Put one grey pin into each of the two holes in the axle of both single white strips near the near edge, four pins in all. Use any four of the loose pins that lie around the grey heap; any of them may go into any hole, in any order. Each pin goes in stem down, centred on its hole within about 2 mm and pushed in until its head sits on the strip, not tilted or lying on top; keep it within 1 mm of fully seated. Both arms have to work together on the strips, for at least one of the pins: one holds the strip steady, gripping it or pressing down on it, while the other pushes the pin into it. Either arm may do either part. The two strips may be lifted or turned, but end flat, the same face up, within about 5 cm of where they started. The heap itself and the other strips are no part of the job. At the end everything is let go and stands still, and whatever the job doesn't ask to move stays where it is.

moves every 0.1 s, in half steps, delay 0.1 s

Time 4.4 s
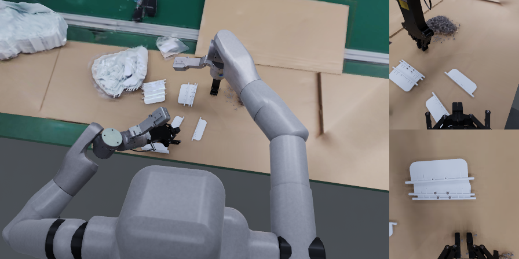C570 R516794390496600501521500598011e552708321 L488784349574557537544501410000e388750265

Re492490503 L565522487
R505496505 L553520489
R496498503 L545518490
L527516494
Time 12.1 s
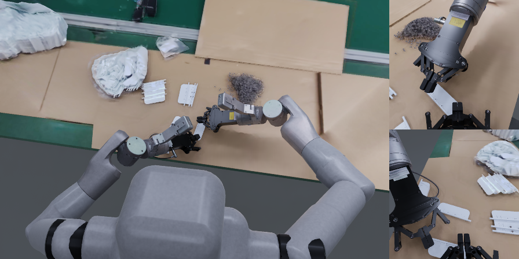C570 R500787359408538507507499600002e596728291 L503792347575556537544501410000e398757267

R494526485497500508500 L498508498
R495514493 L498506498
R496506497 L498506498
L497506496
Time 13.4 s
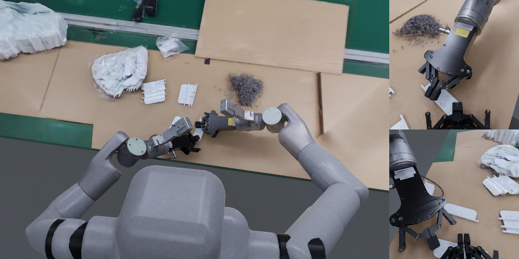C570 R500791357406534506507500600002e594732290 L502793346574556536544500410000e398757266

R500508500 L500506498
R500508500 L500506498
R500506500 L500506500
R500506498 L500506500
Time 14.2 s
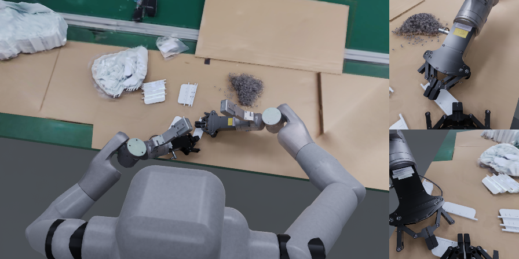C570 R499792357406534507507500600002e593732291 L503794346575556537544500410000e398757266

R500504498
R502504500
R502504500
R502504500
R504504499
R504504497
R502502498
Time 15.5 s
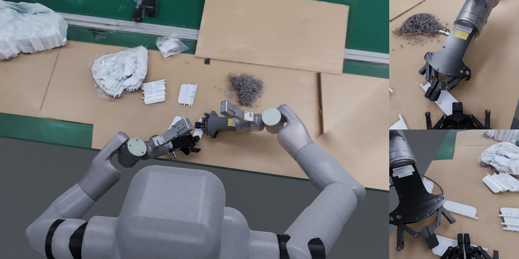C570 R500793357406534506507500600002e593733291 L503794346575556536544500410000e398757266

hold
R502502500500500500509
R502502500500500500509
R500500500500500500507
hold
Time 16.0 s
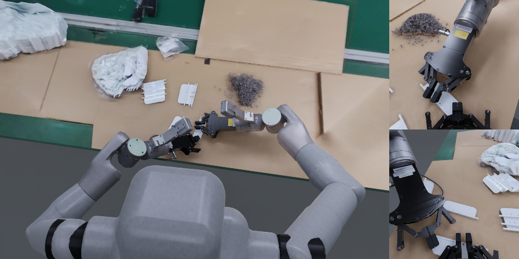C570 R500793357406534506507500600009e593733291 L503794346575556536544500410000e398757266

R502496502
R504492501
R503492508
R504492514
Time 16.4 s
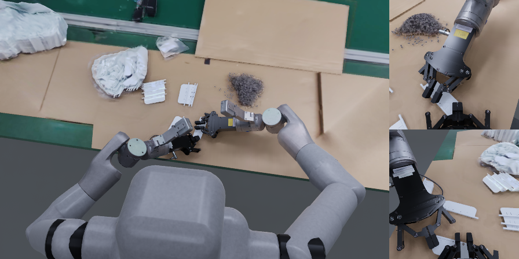C570 R500793357406534506507501600011e593733291 L503794346575556536544500410000e398757266

R502494514
R501496510
R499498506
R499500506
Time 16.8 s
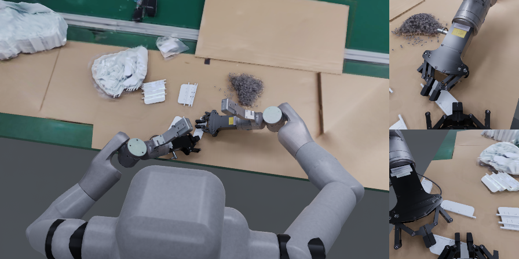C570 R500793358406534506506501600011e592733291 L503794346575556536544500410000e399757266

R501500506
R501500506
R501500504
R501500504
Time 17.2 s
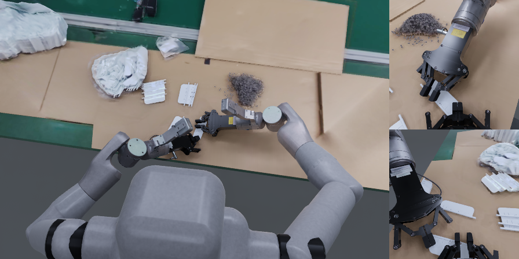C570 R500793359406534506506500600011e592733292 L503794346575556537544500410000e399757266

R501500504
R501500504
R501500504
R501500504
R501500504
R501500504
R501500504
R501500504
R501500504
R501500504
R501500504
R501498504
R501498504
R501494504
R501492504
R501486504 L498500500
R501482504 L498498500
R504474516501512492500 L500496500
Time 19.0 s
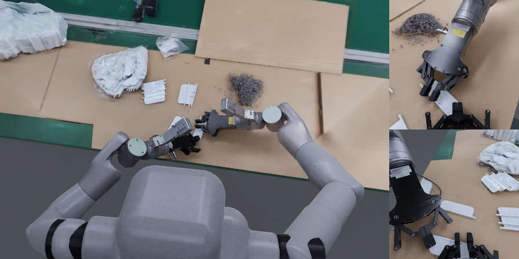C570 R500792358406535506507501600011e594732291 L503794346575556536544500410000e399757266

R507468525500524484500 L500496500
R513466541499536476500 L500492498
R518470546496544470500 L500488498
R511472539492544471500 L500482500
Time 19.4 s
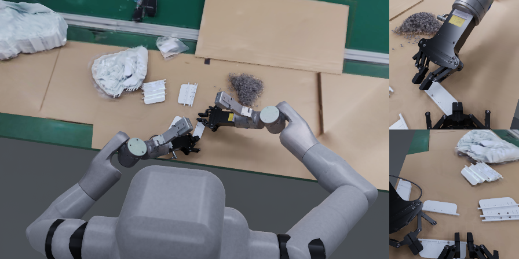C570 R503791365417550525530502595012e599728288 L502794346574557536544500410000e398757266

R509476541490546471500 L502476502
R506478544486546472500e479518511 L503474504
R501478540483544476500e456534522 L505472505
R495480539479544481500 L505476505
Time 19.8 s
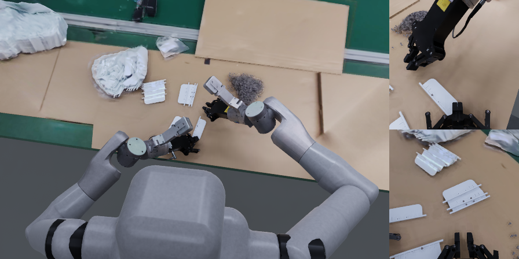C570 R509789375446571544563499578012e597728289 L502793346573558536544499410000e398757266

R495488539477544481500 L505478505503500496500
R496488545476546485500 L505480505
R494492543472546488500 L504482503
R494496543470546490500e399498562 L506482503
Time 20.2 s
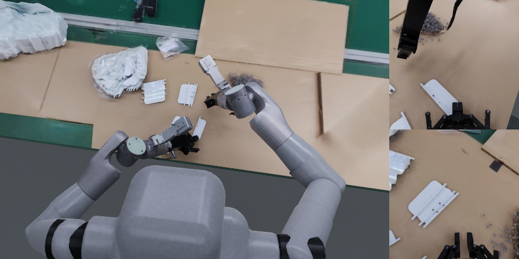C570 R514790384479588542588498547012e579736298 L502793346573558536544499410000e398757266

R496494547469548492500 L506482503
R510492557471550492500 L504488503
R501496552469548496500 L503492504
R502500542474540499500e422416565 L500494502
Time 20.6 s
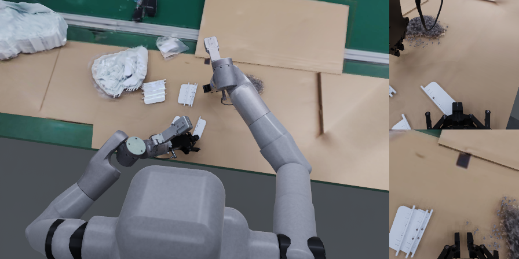C570 R517793392498597523599499513012e559731309 L502791346574556536544500410000e398757266

R499496538478534501500e431404558 L502496502
R513498535488524498500
R503496524494514499500
R496496513498506500500
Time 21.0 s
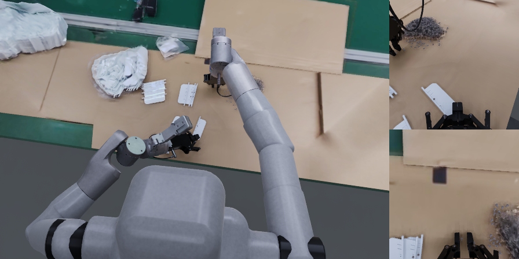C570 R518795397501599510600500495012e546718318 L502790346574556536544500410000e398757266

R495490507
R493490507
R493494505e498490502
R497494504
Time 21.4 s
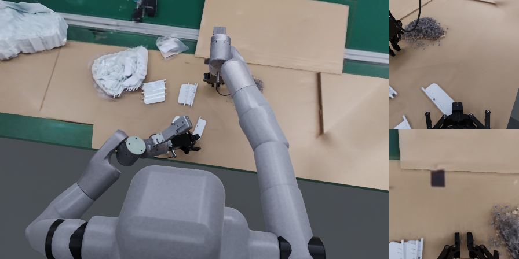C570 R517795397501600510600500494012e543716318 L502790346574556536544500410000e398757266

R501492508
R499494504
R494496501
R496498501
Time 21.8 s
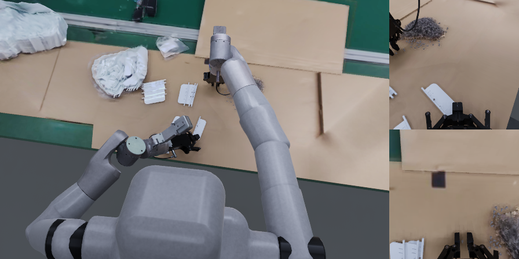C570 R517794398501599511600500494012e544715319 L502790346574556536544500410000e398757266

hold
hold
hold
hold
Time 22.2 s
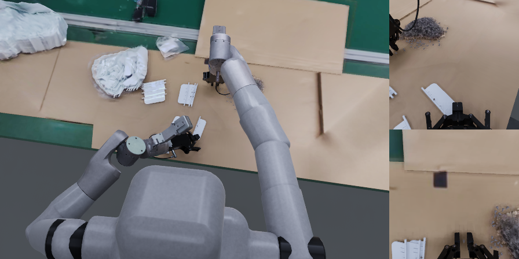C570 R517794398501599511600500494012e544715319 L502790346574556536544500410000e398757266

hold
R502504498
R504506497
R501510496
R499510496
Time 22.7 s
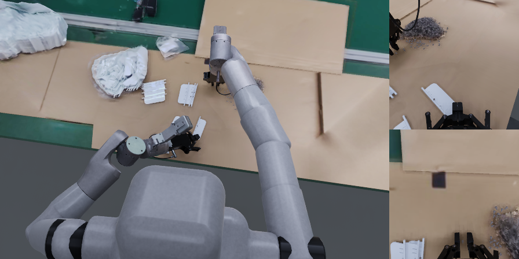C570 R518794398501599511600500494012e544715319 L502790346574556536544500410000e398757266

R500510498
R500508498e499490504
R497506496
R506502501
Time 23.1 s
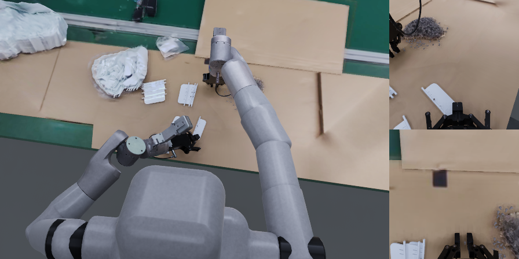C570 R517796398500599511600501494011e545715319 L502790346574556536544500410000e398757266

R504502499
hold
hold
hold
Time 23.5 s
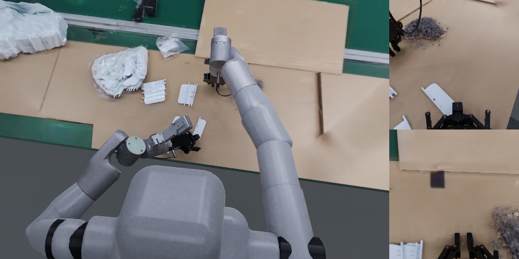C570 R518796398501599511600500494011e545714319 L502790346574556536544500410000e398757266

hold
R498502500498500500494
R500502500498500500494
Re500502500
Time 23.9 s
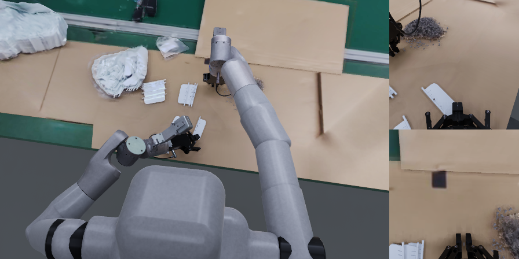C570 R518796398501599510600500494002e544714319 L502790346574556536544500410000e398757266

hold
hold
hold
hold
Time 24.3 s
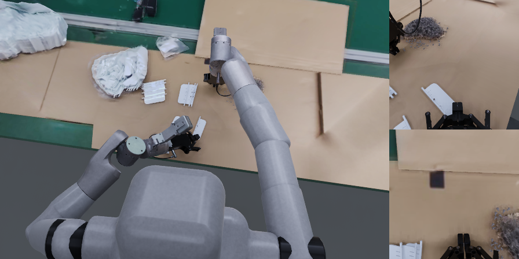C570 R518796398501599510600500494002e543714319 L502790346574556536544500410000e398757266

R498500500
hold
hold
R498498500
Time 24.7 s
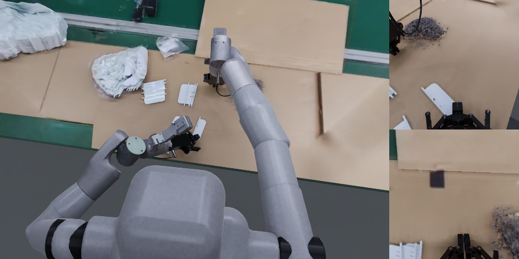C570 R518796398501599510600500494002e544714319 L502790346574556536544500410000e398757266

R500494500
R499480496e533496504
R501468494e547498502
R516468496
R505472493
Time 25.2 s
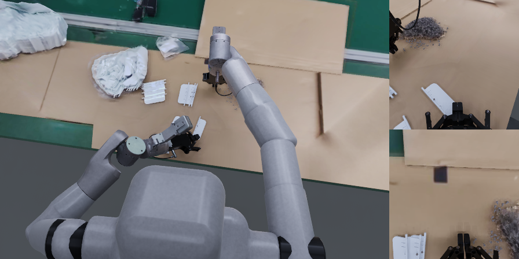C570 R517791396501599510600500494002e548714319 L502790346574556536544500410000e398757266

R501488492
R504498497
R504504497
R502502498
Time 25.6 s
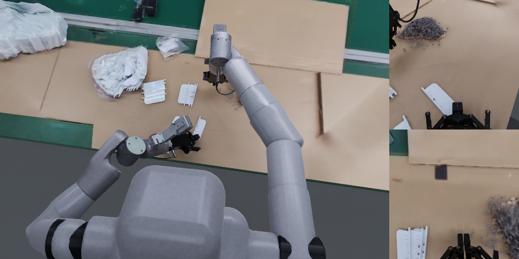C570 R517789396501599510600500494002e552714319 L502790346574556536544500410000e398757266

R502502498
hold
hold
hold
hold
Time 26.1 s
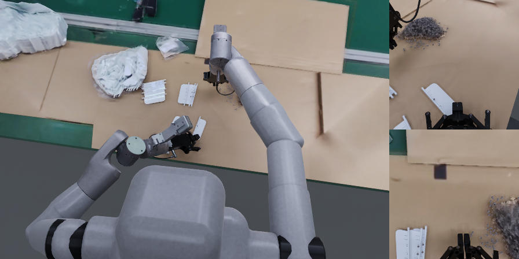C570 R518789395501599510600500494002e552715319 L502790346574556536544500410000e398757266

hold
R497498496504494499500
R495496493508490499500
R494496485512482500500
R493498479516474500500
R490500473520468501500e581500483
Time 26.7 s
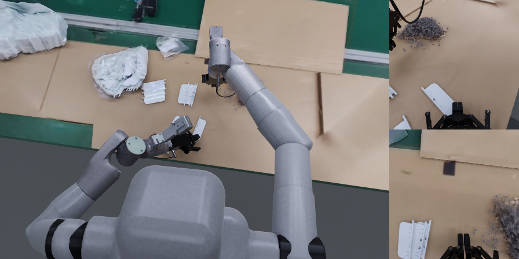C570 R515788393499598519600500507002e562717316 L502790346574556536544500410000e398757266

R488500467521464503500e584490481
R498494470522464501500
R492492471523464505500
R487502463521464507500
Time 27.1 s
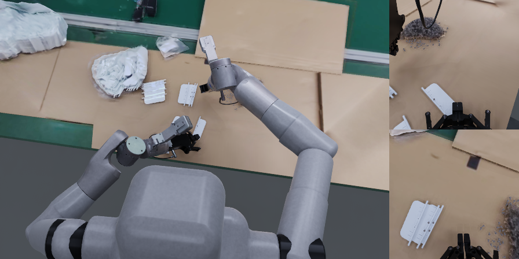C570 R512786388488593534594500533002e577718312 L502790346574556536544500410000e398757266

R489504461519464508500
R489504461517464510500e561488470
R491502463518464512500e559482470
R496498466520464512500
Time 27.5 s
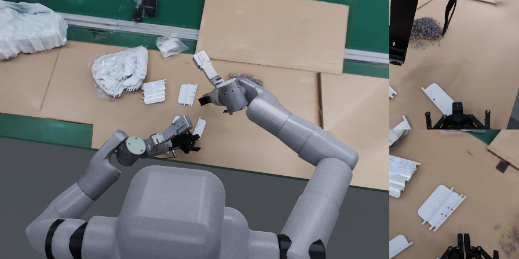C570 R508787380470586542582501557002e588718305 L502790346574556536544500410000e398757266

R494498469518466512500
R493502465516466514500
R494502467516464516500
R498504466514466514500
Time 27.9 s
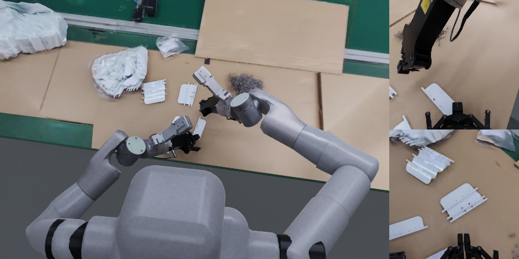C570 R504786373449575542563500577002e597715299 L502790346574556536544500410000e398757266

R496504468512466515500
R494502469511466519500
R498506472511466519500e513512480
R500510470509466519500e506518483
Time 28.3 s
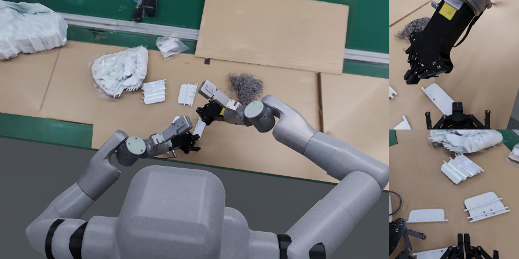C570 R501785366429563532540499592002e601714295 L502790346574556536544500410000e398757266

R496512468505466520500
R496514472505468520500
R492514471505466520500
R492516469503466520500 L498504500
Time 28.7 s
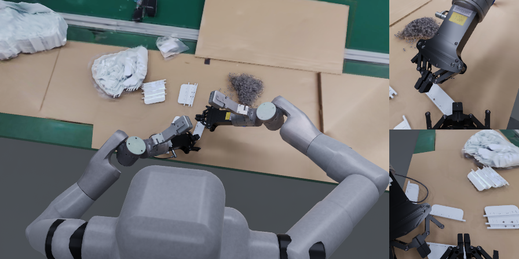C570 R500786360415550516518500598002e600718294 L502790346574556536544500410000e398757266

R490516473501466520500 L496510501
R491520477498472516500 L496514501
R490520483498478514500e457538514 L496516499
R490518489499486510500e467532508 L497512496
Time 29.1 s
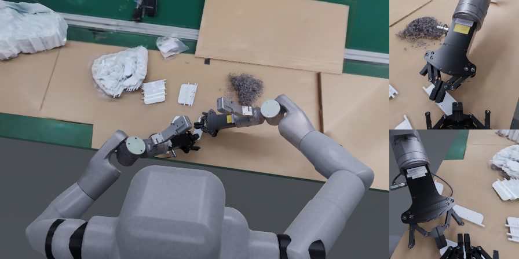C570 R499788354407538495495500600002e594723298 L502792347574556537544500410000e398757266

R493520495499492506500 L499508496
R496512497 L499504496
R496504501 L499502496
L499502496
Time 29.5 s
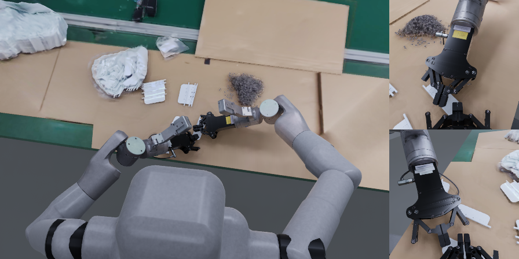C570 R498791353406534490489500599002e589727299 L502793347574556537544500410000e398757266

L499502496
hold
hold
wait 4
R504494499501500492509 L494492497
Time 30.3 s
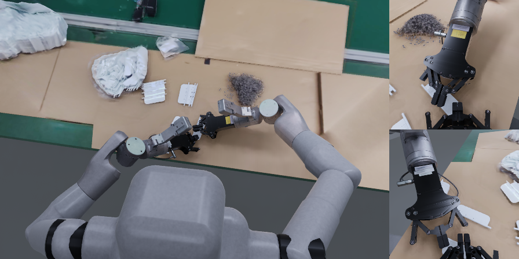C570 R498791353406534490489500599002e590726299 L502793347574556536544500410000e398757265

R508486501502500484509 L489486495
R517476506506500469506 L474482489
R523476507506500457500 L463480481
R525472507509498448500 L450478476
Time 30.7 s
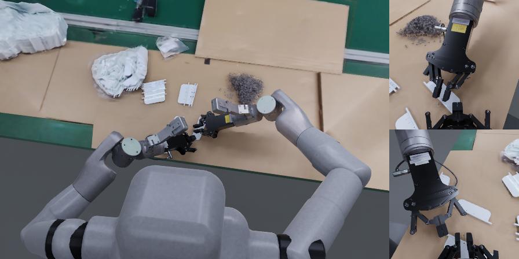C570 R500789353416554490490502599010e594719300 L497790345574556536544500410000e394754263

R527474508510498442500 L446478473
R527472508510498440500e501444522 L442482471
R525472509510498440500e486452528 L442486471
R513476506508498453500 L450492474
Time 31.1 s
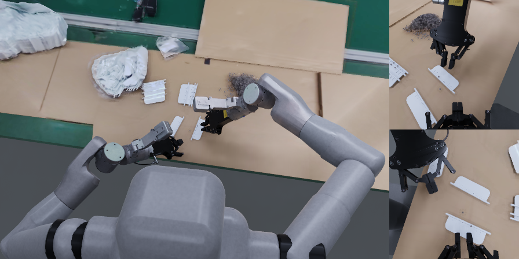C570 R507787354449586494491502600010e595707304 L486785339575556536544500410000e386747256

R509482505507496463500 L459498479
R509490505507496473500 L472502486
R504490503506498481500 L481506490
R502494502503500490500 L493504495
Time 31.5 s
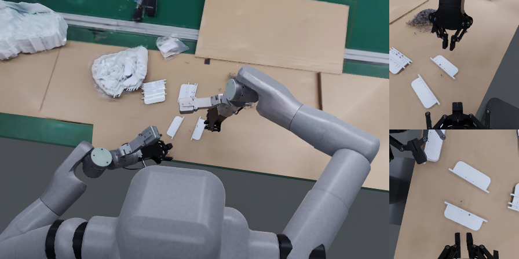C570 R509785354468595497490500600010e591702309 L480785336574556537544500410000e381742251

hold
hold
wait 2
R488504502500502500500
R474508501500506500500
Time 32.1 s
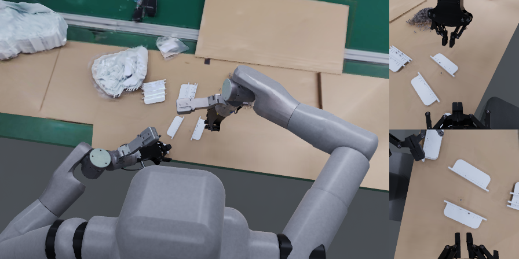C570 R509785355470595497490500600010e588702310 L479785336574556536544500410000e380742251

R450518501500514502500
R432526501498518502500
R431530495496516501500
R437532496498514500500
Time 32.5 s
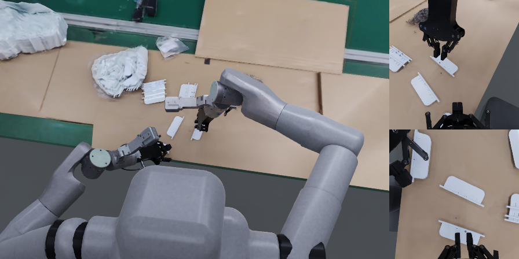C570 R498789356470595501502500600010e583706313 L479785336574556536544500410000e380742251

R457528496500508502500
R475526495498504502500
R490520499
R496516499
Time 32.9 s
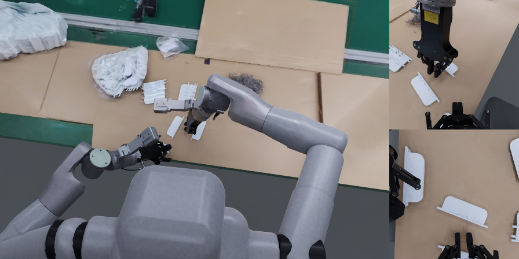C570 R492793355469595502506500600010e578711314 L479785336574556536544500410000e380742251

R500510498
R502508500
R506504499
R510504499
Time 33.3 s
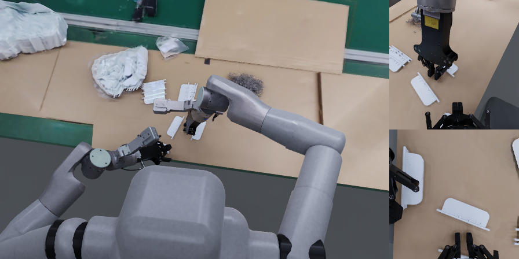C570 R491794355469595502506500600010e577712314 L479785336574556536544500410000e380742251

R512502500
R512502500
R510500499
R510498499
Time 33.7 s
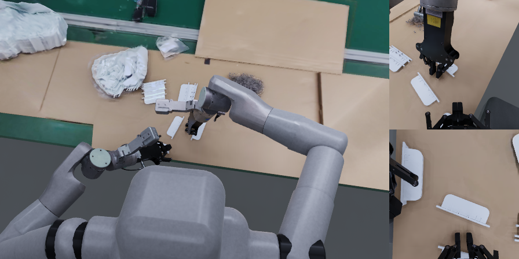C570 R493794355469595502506500600010e578712313 L479785336574556536544500410000e380742251

R508496501
R506494503
R501494494500500484500
R496494484498500468500
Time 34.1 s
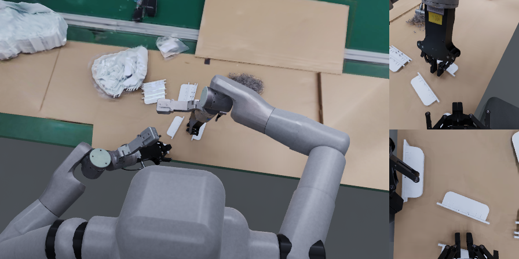C570 R495794355471596502507500600010e578711314 L479785336574556536544500410000e380742251

R486492488499498480500
R490494501
hold
hold
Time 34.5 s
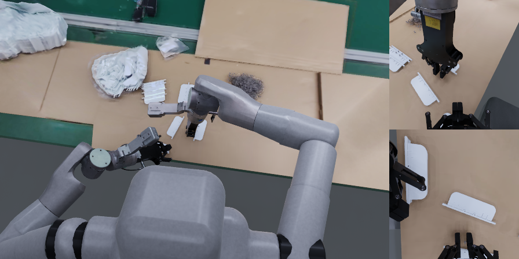C570 R494793353482598501507500600010e570708318 L479785336574556536544500410000e380742251

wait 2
R506508503500502484500
R513516506498502468500
R501510504499498480500
R495504507501498494500
R500504502
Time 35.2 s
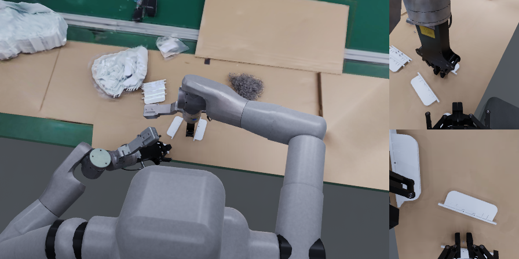C570 R495796353496600500507500600010e564706320 L479785336574556536544500410000e380742251

R500504500
hold
R500504498e496486503
R500504498e496486503
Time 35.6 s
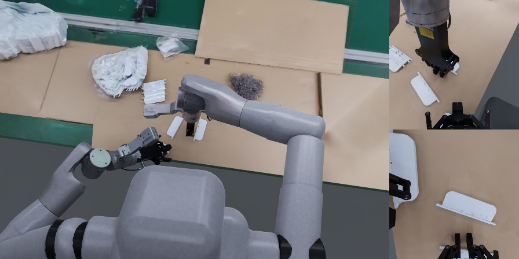C570 R495796354496600500508500600010e564706320 L479785336574556536544500410000e380742251

hold
hold
hold
hold
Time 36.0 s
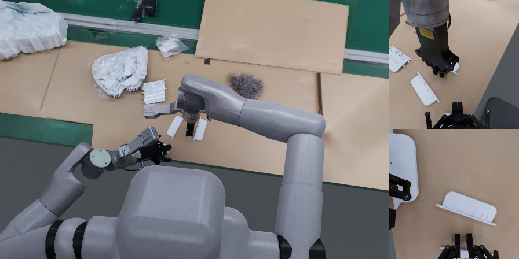C570 R495796354497600500507500600010e563704320 L479785336574556536544500410000e380742251

hold
R500502498500500500495
R500502498500500500495
hold
hold
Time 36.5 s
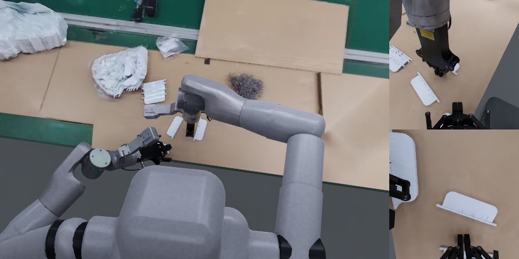C570 R495796354497600500507500600002e563704320 L479785336574556536544500410000e380742251

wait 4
R500502502
hold
R500498500
R500494500
R504480499e503470504
R508466501e509458505
R515464510
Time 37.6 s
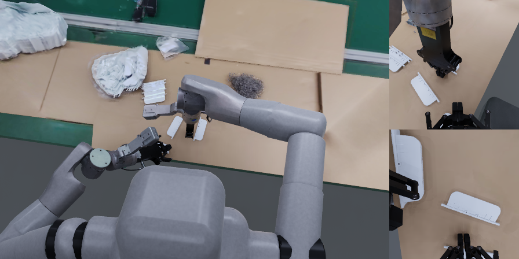C570 R495793352496600499507501600002e564701321 L479785336574556536544500410000e380742251

R515470508
R510484503
R506492503
hold
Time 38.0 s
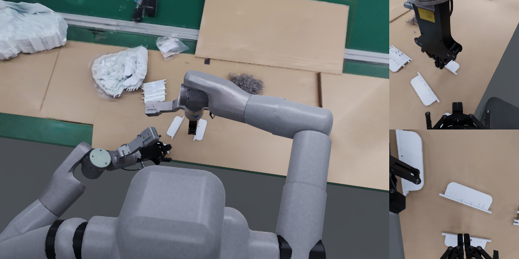C570 R497790353497600500507500600002e566698321 L479785336574556536544500410000e380742251

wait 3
R500496500501502506500 L494492503
R500494500502504512500 L491486505
R502494500501506522500 L481476513
R502496498502506528500 L476468517
